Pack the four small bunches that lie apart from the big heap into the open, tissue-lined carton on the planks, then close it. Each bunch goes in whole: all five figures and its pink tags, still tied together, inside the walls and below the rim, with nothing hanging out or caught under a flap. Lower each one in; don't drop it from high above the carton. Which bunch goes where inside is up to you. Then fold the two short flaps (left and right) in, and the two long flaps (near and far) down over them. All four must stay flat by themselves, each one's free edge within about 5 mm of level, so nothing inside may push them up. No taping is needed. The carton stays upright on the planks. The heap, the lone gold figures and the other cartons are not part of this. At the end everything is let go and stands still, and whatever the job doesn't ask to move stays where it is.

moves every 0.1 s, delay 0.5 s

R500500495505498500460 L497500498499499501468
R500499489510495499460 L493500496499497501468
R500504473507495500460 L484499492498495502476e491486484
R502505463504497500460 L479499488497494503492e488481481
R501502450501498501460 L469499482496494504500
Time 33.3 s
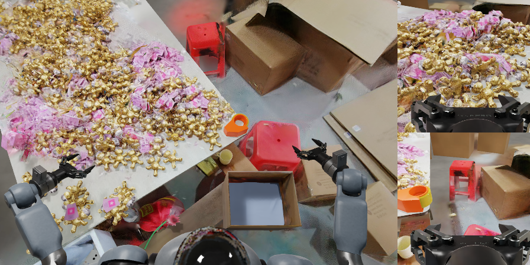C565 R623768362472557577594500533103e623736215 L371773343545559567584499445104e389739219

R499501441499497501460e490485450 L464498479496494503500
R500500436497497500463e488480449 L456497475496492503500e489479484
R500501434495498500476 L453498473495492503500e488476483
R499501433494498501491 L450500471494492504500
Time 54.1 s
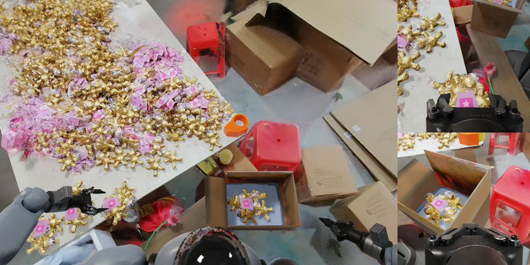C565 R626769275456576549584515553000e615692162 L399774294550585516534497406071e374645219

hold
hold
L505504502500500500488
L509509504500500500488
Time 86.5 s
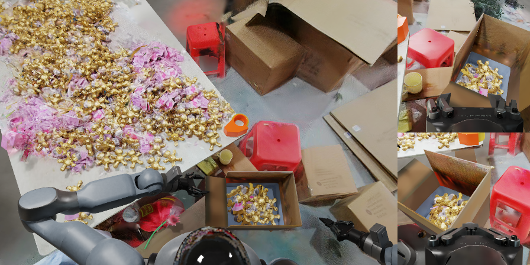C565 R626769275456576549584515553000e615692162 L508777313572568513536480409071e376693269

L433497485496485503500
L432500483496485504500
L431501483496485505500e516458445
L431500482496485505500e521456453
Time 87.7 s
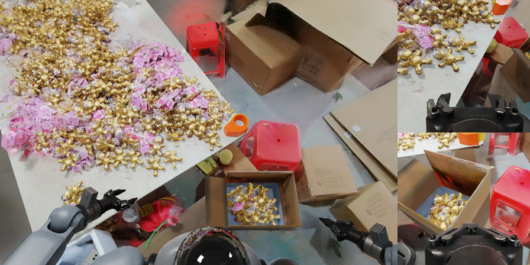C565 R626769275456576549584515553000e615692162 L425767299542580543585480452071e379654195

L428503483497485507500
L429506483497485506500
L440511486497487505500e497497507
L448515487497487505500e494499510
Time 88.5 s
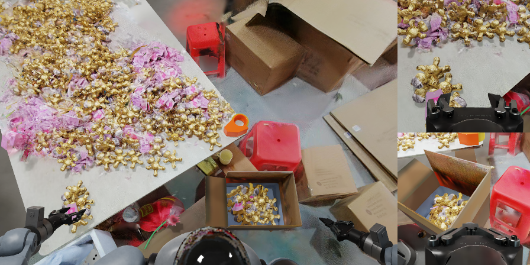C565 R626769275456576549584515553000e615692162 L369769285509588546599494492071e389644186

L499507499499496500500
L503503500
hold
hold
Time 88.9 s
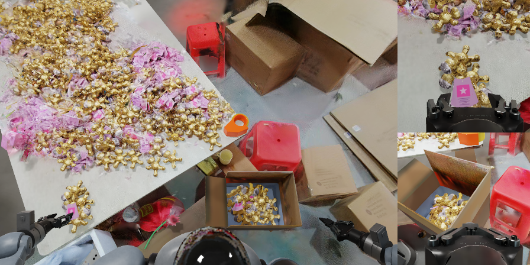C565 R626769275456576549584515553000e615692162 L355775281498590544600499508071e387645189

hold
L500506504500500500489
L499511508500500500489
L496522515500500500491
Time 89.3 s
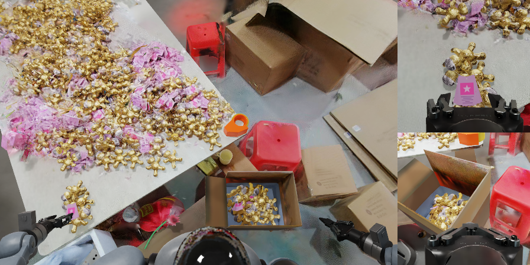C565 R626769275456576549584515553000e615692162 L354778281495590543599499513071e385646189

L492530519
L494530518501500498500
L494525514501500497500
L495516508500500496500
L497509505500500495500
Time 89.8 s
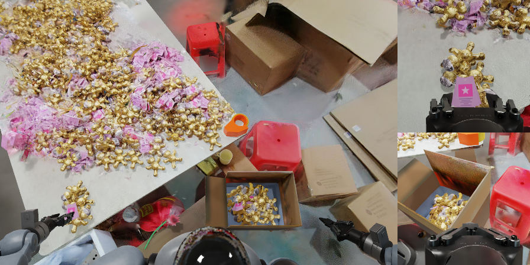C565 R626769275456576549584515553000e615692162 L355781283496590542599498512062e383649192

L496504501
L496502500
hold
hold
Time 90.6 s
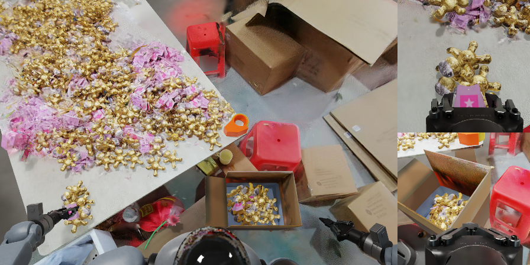C565 R626769275456576549584515553000e615692162 L353794290503590543599491512060e375658202

L499500499500500500460
L499500499500500501460
L499500499500500501460
hold
hold
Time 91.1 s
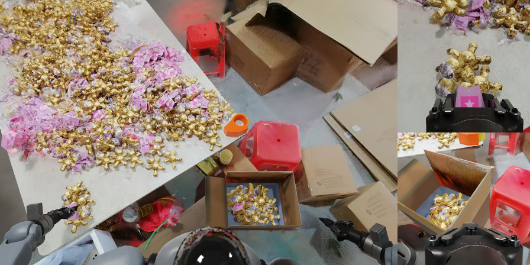C565 R626769275456576549584515553000e615692162 L353794291503590544599491512049e375658202

hold
hold
hold
hold
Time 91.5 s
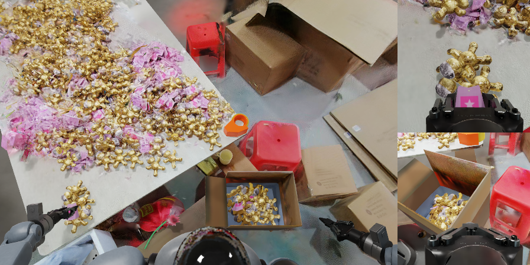C565 R626769275456576549584515553000e615692162 L353794291503590544599491512049e375658202

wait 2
L500496500500501499490
L500492500501503497490
L498482501502504497490
L496474501503505497490
L497463502504506496490
L496456502504505496490
L495445502505505497490
L497438502505506497490
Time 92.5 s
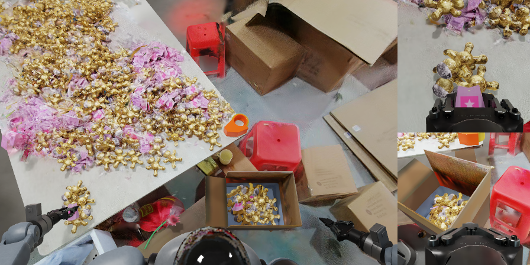C565 R626769275456576549584515553000e615692162 L354792290507589545599488508049e375657201

L497433502506506497490e517476487
L499431503506506497490e517476490
L506436502505506497490
L512443503505506496490
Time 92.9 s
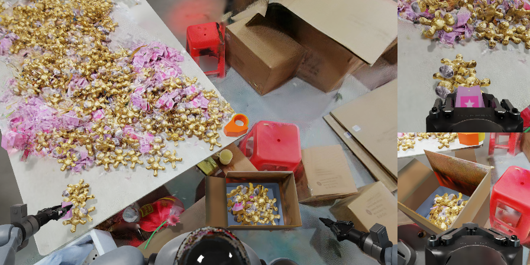C565 R626769275456576549584515553000e615692162 L354776290516586549598482499049e379652196

L525454502505508495490
L532460502504509495490
L546470502503510494490
L554478503503510493490
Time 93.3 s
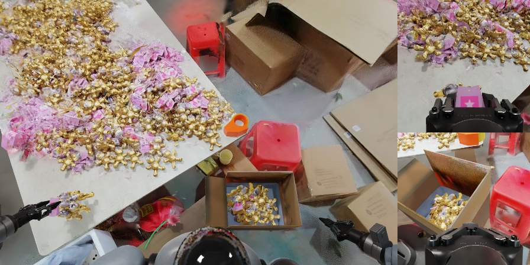C565 R626769275456576549584515553000e615692162 L355750291525581553597477489049e386644190

L565488502502512491490
L571492502502513491490
L575495502502513491490
L576495501502513491490
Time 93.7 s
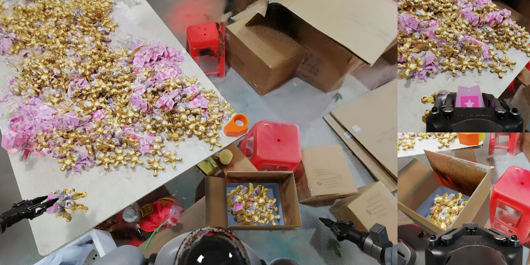C565 R626769275456576549584515553000e615692162 L366732291536576555593472476049e391640187

L576496501503513491490
L577496501503513491490
L577496501502514491490
L577495500502514492490e486506515
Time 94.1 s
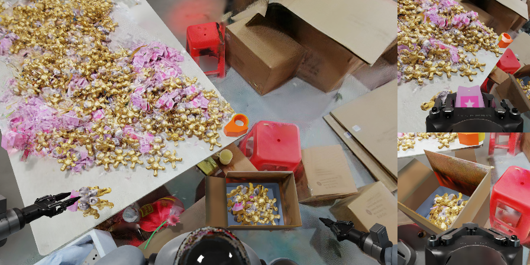C565 R626769275456576549584515553000e615692162 L391728292553569549584463461049e393639185

L576495500503513492490e484507518
L576496498502513492490
L575496498502513491490
L575496498502513492490
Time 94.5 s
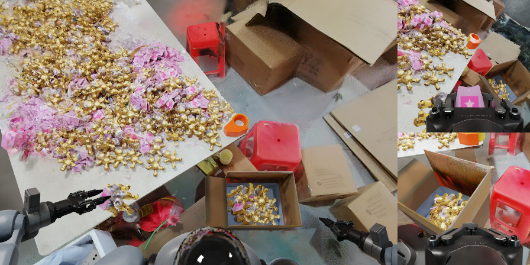C565 R626769275456576549584515553000e615692162 L420727294568560541572455446049e391641185

L575496497503513492490
L575495496503513492490
L574495497503512492490
L574495497503512493490e479546567
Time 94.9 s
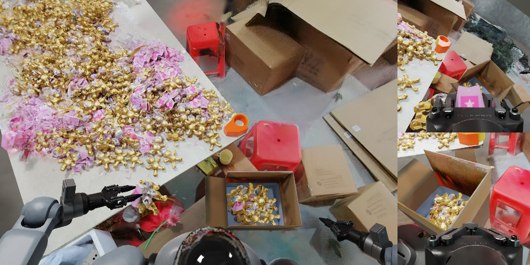C565 R626769275456576549584515553000e615692162 L450726295581551530556451433049e384646193

L573495496502511493490e486554573
L573495496502511493490
L572495496503510494490
L571494499504508494490
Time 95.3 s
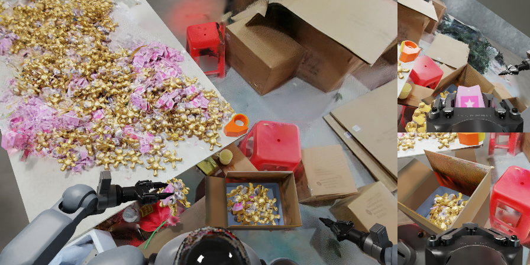C565 R626769275456576549584515553000e615692162 L480726297589541518539449423049e372660211

L571494499504507495490
L571495499504507496490e545567568
L570496499504506496490e555559563
L570496501503504496490
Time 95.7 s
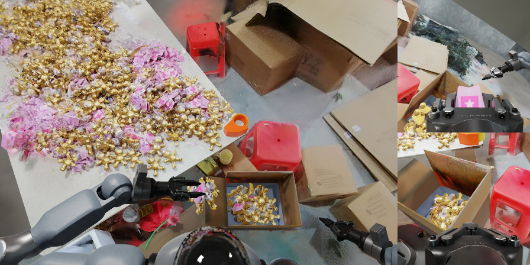C565 R626769275456576549584515553000e615692162 L510725297594533505522449417049e367683240

L567499500503504498490
L565498500503504499490
L556498502503502499490
L549499502504502499490e547497534
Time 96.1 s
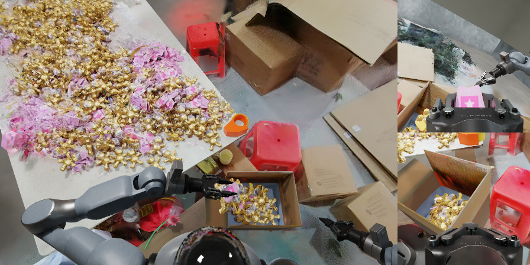C565 R626769275456576549584515553000e615692162 L539724297596528497511454412049e380709270

L538500503504501500490e536487530
L531499504504501501490
L521499502503501501490
L514499502504501501490
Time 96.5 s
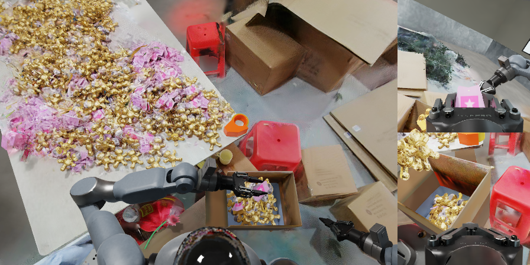C565 R626769275456576549584515553000e615692162 L566723297597525493505458410049e404723291

L506500502e505486510
L503499501e501487507
L500499502
hold
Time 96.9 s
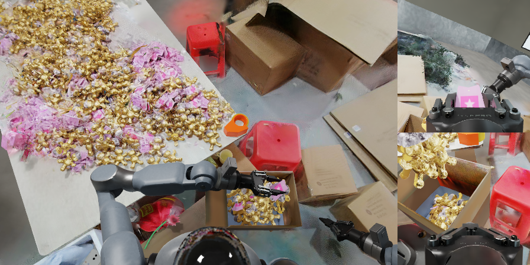C565 R626769275456576549584515553000e615692162 L580723297596526492503462407049e418721301

L501499501
hold
L501498501
L501498501
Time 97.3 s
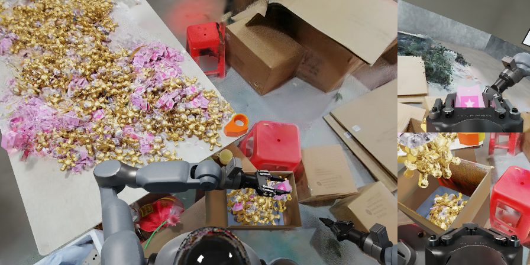C565 R626769275456576549584515553000e615692162 L583723298596527492502465406049e421718304

L501498501
L501498501
L501498501
L500498501
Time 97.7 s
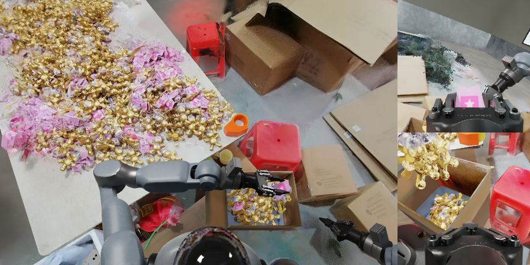C565 R626769275456576549584515553000e615692162 L583723298596527493503465406049e420718304

hold
hold
hold
hold
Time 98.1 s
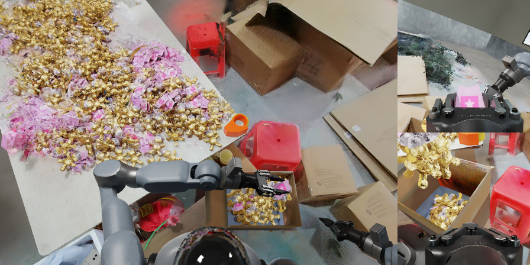C565 R626769275456576549584515553000e615692162 L583723298596527493503465406049e421718304

hold
hold
hold
hold
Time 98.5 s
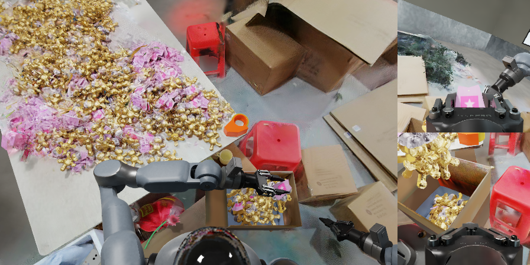C565 R626769275456576549584515553000e615692162 L583723298596527493503465406049e421718305

L500507500501501501490
L500513500502501502490
L500532501502501505490
L500545499502501506490e501498502
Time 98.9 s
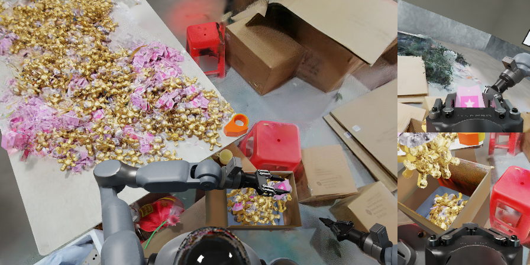C565 R626769275456576549584515553000e615692162 L583723298596527493503465406049e421718305

L504560498502500507490e507504501
L507566498503500507490
L515568497502501507490
L521568497501500507490
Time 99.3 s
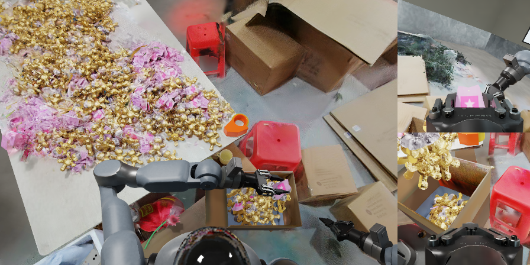C565 R626769275456576549584515553000e615692162 L583726299596529492502467406049e421718305

L528565498502500506490
L530566499503499506490
L521561500503499506490e529527488
L510559500503500506490e519525485
